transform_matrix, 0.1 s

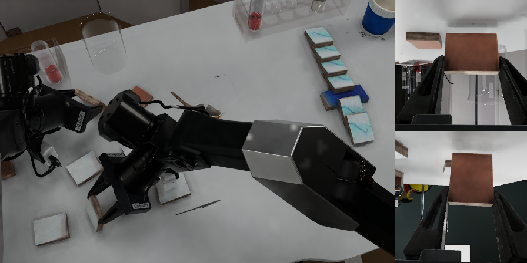R 318 160 60, -12 76 -64, -99 -16 0, 42. L 526 143 49, 47 -54 -70, 75 66 -1, 54. Camera 78 73 741, 42 -14 -90, -32 -95 0
right matrix: 0.101 -0.987 -0.122 0.318 -0.634 -0.158 0.757 0.160 -0.767 0.001 -0.641 0.060; gripper: 0.042
left matrix: -0.463 0.753 0.467 0.526 0.522 0.658 -0.543 0.143 -0.716 -0.008 -0.698 0.049; gripper: 0.054

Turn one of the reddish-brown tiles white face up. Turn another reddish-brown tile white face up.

right gripper: 0.000
left gripper: 0.017
